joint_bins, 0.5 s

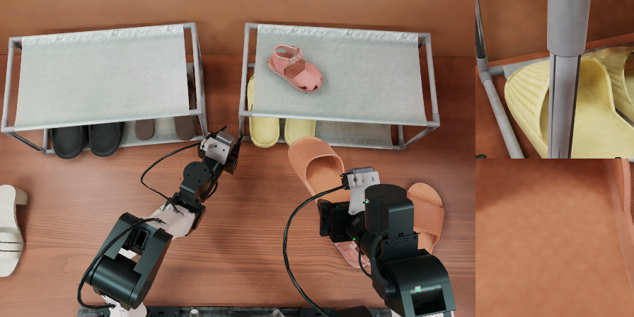R joints 11 63 74 -67 -2 5, 261 -197 279, 55 14 -82, 13 -99 -8, 78. L joints -26 115 45 62 2 1, 461 23 130, 88 -46 -14, -46 -89 1, 45. Camera 152 6 969, 28 0 -96, 1 -100 0

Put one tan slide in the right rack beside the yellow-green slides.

101 112 77 177 128 117 165 128 141 150 120 128 128 124
